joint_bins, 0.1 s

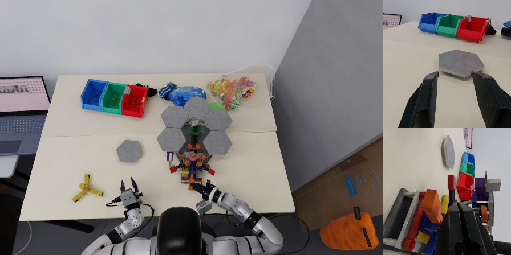R joints -13 -68 27 -32 -23 -12 9, 244 -41 117, 48 83 -26, 28 14 95, 0. L joints 1 64 -39 -32 -41 -22 65, 268 231 96, 94 33 -6, 33 -94 4, 33. Camera -16 -21 1102, 47 -2 -88, -1 -100 1

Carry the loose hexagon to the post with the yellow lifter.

129 126 127 128 129 128 128 0 136 136 133 128 120 121 128 103
